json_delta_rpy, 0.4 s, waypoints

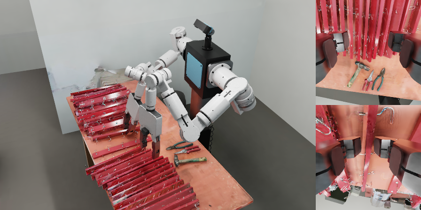R 549 -38 32, 27 -11 -96, -7 99 -13, 40. L 512 351 174, 4 3 -100, 26 -97 -2, 102. Camera 871 1474 1298, -28 -78 -56, -94 34 0

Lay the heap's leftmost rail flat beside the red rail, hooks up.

{"right": {"position": {"x": -0.3, "y": 6.1, "z": -1.7}, "rotation": {"roll": 0.1, "pitch": -0.1, "yaw": 0.1}, "grip": 0.38}, "left": {"position": {"x": -1.2, "y": -1.9, "z": -0.7}, "rotation": {"roll": 0.1, "pitch": -0.1, "yaw": -0.1}, "grip": 0.99}}
